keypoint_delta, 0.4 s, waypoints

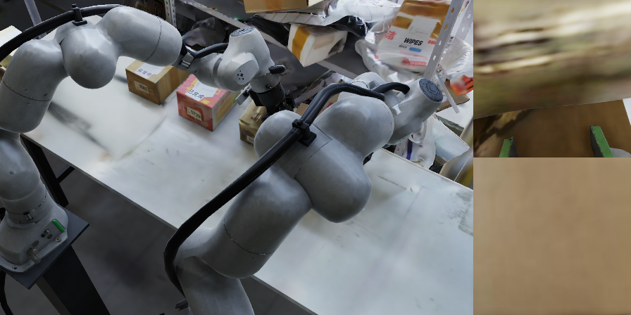R 355 1120 867, -27 95 18, 52 -1 85, 66. L 160 1139 982, 42 87 -26, 52 1 85, 66. Camera 1260, 0 79 61, 100 0 0

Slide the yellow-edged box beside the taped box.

R515498533497498504492500496 L538495520504498499503499500
